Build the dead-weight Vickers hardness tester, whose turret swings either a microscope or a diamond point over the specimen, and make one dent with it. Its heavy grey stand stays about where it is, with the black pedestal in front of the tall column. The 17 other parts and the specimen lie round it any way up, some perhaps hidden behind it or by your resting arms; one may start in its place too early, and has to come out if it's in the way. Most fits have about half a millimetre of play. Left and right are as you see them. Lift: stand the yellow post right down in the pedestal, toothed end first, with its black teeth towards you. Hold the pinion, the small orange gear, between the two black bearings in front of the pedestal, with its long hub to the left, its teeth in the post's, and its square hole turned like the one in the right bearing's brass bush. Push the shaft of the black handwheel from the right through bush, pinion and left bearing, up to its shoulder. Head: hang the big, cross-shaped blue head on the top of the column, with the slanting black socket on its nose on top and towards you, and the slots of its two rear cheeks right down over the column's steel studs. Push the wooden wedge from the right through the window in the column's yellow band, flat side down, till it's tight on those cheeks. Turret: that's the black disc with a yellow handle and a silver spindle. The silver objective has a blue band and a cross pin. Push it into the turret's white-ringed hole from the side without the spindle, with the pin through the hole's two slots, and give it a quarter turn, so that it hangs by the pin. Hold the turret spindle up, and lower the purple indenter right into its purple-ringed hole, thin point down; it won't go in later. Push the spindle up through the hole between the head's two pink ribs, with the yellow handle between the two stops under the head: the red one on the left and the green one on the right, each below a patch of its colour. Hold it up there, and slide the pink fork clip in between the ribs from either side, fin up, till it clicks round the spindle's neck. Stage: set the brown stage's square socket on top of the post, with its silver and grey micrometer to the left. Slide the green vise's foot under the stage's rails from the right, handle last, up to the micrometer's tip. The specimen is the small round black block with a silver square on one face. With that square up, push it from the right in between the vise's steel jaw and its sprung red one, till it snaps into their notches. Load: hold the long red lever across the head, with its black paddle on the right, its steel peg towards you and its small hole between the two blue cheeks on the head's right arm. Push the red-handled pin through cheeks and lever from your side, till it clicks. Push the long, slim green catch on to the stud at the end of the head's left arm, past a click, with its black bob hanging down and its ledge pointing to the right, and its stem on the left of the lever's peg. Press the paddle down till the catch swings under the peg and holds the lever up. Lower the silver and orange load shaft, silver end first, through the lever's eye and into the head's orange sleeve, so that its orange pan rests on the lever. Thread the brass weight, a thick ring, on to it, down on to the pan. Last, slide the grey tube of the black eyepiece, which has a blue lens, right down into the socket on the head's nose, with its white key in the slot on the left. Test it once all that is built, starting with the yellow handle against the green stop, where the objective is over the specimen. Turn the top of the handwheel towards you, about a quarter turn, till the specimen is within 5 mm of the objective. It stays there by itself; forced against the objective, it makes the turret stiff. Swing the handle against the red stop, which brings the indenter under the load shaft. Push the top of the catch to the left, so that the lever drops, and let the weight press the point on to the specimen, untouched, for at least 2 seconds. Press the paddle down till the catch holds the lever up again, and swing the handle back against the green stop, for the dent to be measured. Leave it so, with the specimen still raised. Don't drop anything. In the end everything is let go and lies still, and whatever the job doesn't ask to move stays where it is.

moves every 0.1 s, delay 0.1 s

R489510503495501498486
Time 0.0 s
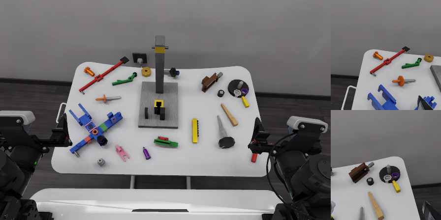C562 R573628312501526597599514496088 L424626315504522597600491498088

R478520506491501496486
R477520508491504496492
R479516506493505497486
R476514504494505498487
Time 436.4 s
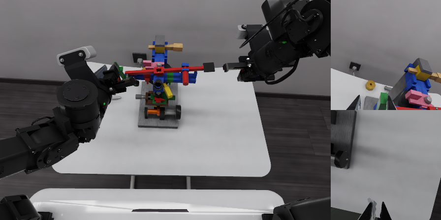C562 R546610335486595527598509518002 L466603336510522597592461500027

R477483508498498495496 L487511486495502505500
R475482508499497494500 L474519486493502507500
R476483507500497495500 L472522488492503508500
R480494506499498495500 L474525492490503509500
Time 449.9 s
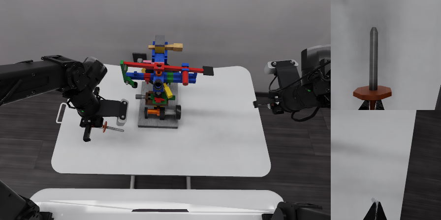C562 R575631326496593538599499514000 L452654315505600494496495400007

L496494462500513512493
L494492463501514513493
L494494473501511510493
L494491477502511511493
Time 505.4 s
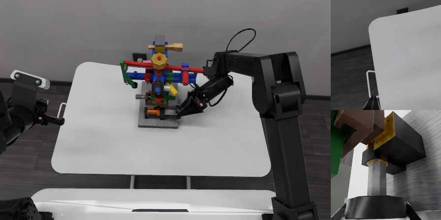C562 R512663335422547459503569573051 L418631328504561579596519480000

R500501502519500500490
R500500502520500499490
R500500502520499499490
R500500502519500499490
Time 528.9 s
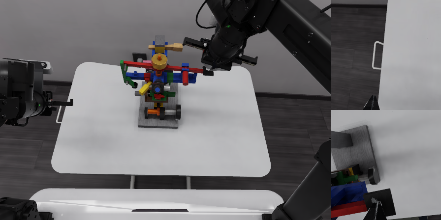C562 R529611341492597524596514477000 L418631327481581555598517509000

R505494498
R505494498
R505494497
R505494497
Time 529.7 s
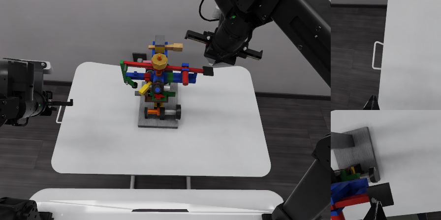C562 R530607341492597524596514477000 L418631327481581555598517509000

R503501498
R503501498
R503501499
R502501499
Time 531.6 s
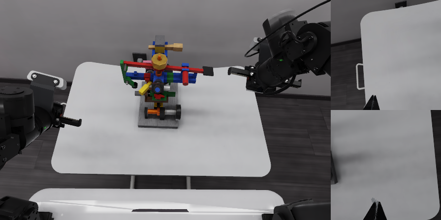C562 R559622331496595530598509484000 L430628324502564577597519482000

R526515493505496499500 L519498502509511500500
R526515494505497499500 L519498503509511499500
R526516494506497499500 L520498504509512499500
R525515494506497499500 L521498504509512499500
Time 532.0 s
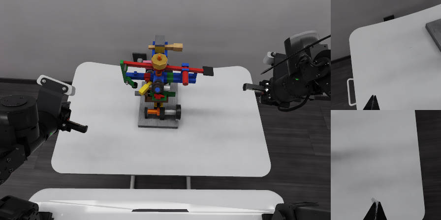C562 R571629326498594533599507487000 L437628325513555582593521471000

R513507499505497500500 L525497504511513498500
R503500503503498501500 L530496505512515498500
R497498505502498502500 L533494505513517497500
R497499503 L533492505514517497500
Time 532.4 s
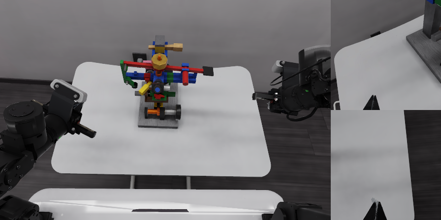C562 R575632325498593536599506488000 L447629326530545584587523457000

R497498503 L533491504514517497500
R498498503 L533489504514517497500
R499499503 L532488504514518496500
R499499502 L531488503515518496500
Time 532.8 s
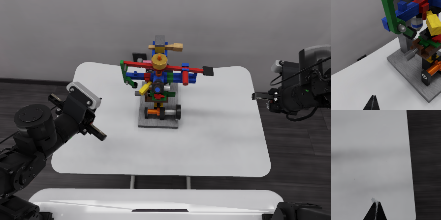C562 R574631325497593536599507489000 L459627328549531582578527443000

L529489502515518496500
L527488501516517497500
L525489502516517497500
L523490503516516497500
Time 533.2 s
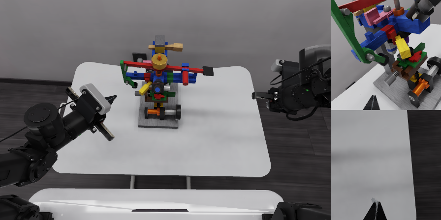C562 R574631326497593536599508489000 L469626329567517573565534432000

L522492506517516498500
L521494507518515498500
L522496511515512499500
L523497514511508499500
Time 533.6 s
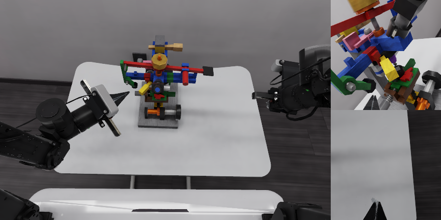C562 R574631326497593536599508489000 L478625333579503561554545429000

L517498507506504500500
L510500498
L509499493501498500500
L510499492501494499500
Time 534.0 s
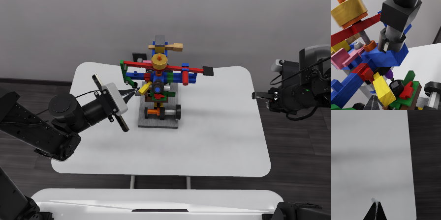C562 R574631326497593536599508489000 L483625335581500558551548429000

L511499491500492499500
L510498491500492499500
L510499494500491500500
L511498495501491500500
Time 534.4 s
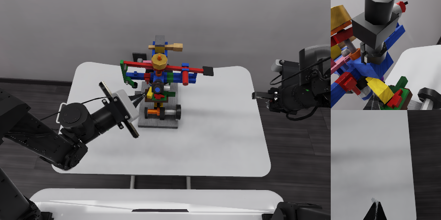C562 R574631326497593536599508489000 L489625331576500565556548433000

L511498496501491500500
L511498496501491499500
L512499499500491499500
L512500500500491500500
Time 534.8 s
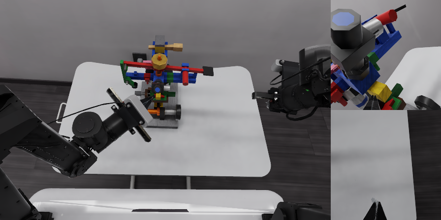C562 R574631326497593536599508489000 L495625329570500572563549439000

L512500501500491500500
L512503501499492500500
L512503503499492500500
L512503505499492501500
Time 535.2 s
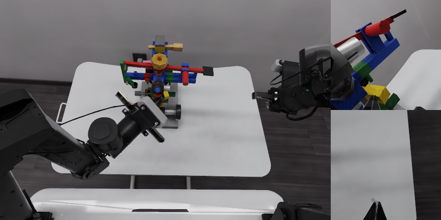C562 R574631326497593537599508489000 L500624329564499577568548445000

L512502506499491501500
L511503505499492501500
L506503503499494501500
L503503502499497501500
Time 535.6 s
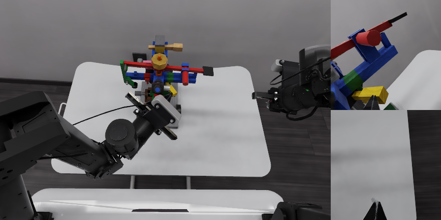C562 R574631326497593537599508489000 L506624331556499583573548451000

L502502502
L501502501
L501503502
L499503501
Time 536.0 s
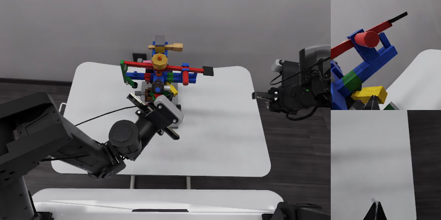C562 R574631326497593537599508489000 L506624331555499584573548452000

L497503500
L494503499
L492503497
L492501496
L494498496
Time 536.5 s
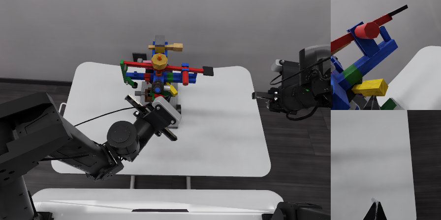C562 R574631326497593537599508489000 L504626330555501584573549452000

L496497497
L497497499
L498497499
L499497499
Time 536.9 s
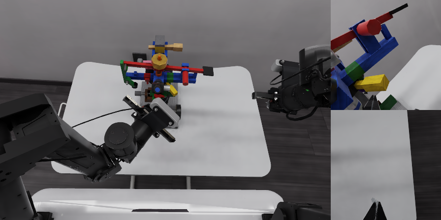C562 R574631326497593537599508489000 L503625329555501584573549452000

L499497499
L499498499
L499498499
hold
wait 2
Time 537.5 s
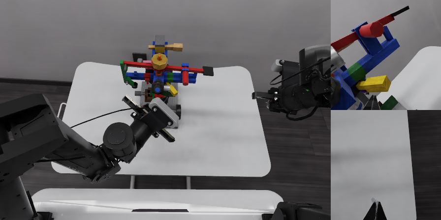C562 R574631326497593537599508489000 L503625329555500584573549452000

hold
R500500501500500500540 L488501491495497502500
R500500500500500500540 L476502482490495503500
R500500500500500500540 L474505481488493503500
R500500500500500500529 L471507485489493504500
R500500500500500500516 L465506488489492504500
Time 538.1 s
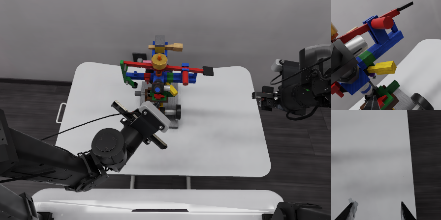C562 R574631326497593537599508489053 L494623322550510586574546451000

R500500500500500500506 L461504489490492503500
L460506492490492503500
L459507495491492503500
L459506497492492503500
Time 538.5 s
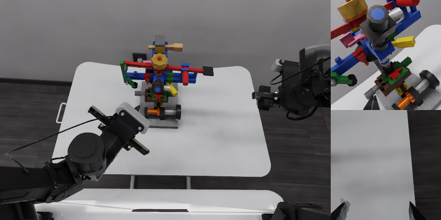C562 R574631326497593537599508489059 L480622319543519588578542454000

L459507498492492502500
L459508499492493502500
L460509500492494501500
L476509499494497501500
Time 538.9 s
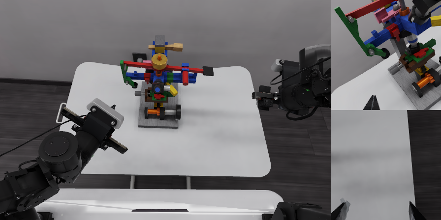C562 R574631326497593537599508489059 L464621319534524591583539459000

L476510499493497501500
L469509501492496501500
L461509502492494500500
L477510500493497501500
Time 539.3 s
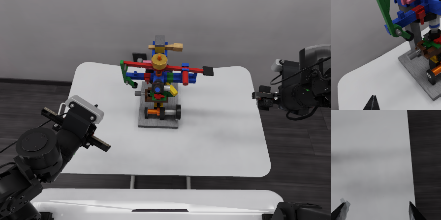C562 R574631326497593537599508489059 L452623320528530591585536462000

L478510501493497500540
L471510504491496499540
L463508506491495499540
L466508508491497498530
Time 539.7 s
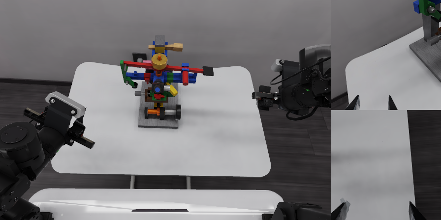C562 R574631326497593537599508489059 L441625321523536590589531466042

L467509510491498497517
L470507511492499496507
L482504508495500497500
L486503506497501498500
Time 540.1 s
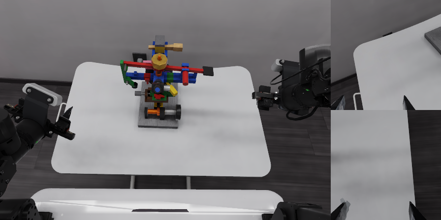C562 R574631326497593537599508489059 L429628325520545587591523467059

L485503506498500498500
L485501507499499498500
L488500506499500498500
L490499505
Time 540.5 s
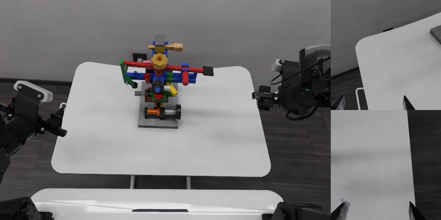C562 R574631326497593537599508489059 L423630326520547586593519468059

L492499504500501498500
L494500504500500498500
L494500504
L493500504499500499500
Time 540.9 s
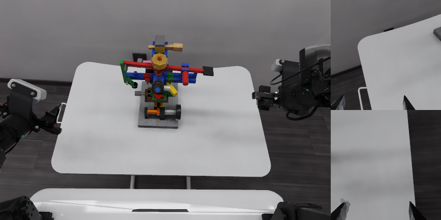C562 R574631326497593537599508489059 L421630327521547586593517468059

L493499503
L497499502
hold
hold
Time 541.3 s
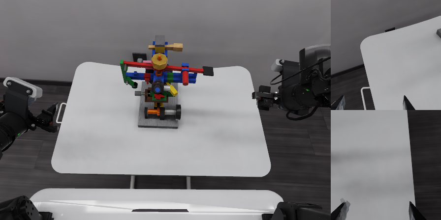C562 R574631326497593537599508489059 L419630328521547586593517468059

hold
hold
hold
hold
hold
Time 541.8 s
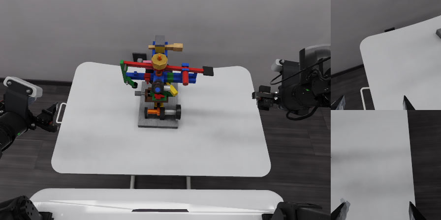C562 R574631326497593537599508489059 L419630328521547586593517468059

hold
hold
hold
hold
